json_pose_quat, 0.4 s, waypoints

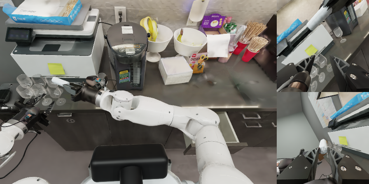R 436 265 247, 43 90 -1, 81 -39 -44, 15. L 414 370 169, 93 -26 -27, -37 -69 -62, 42. Camera -5 1 756, 61 -6 -79, -5 -100 4
{"right": {"position": [0.436, 0.265, 0.247], "rotation": [0.500, -0.673, -0.232, -0.494], "gripper": 0.015}, "left": {"position": [0.414, 0.370, 0.169], "rotation": [0.129, -0.703, 0.374, -0.591], "gripper": 0.042}}

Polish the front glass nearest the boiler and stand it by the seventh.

{"right": {"position": [0.436, 0.263, 0.248], "rotation": [0.457, -0.671, -0.278, -0.514], "gripper": 0.000}, "left": {"position": [0.442, 0.393, 0.090], "rotation": [0.015, -0.795, 0.148, -0.588]}}
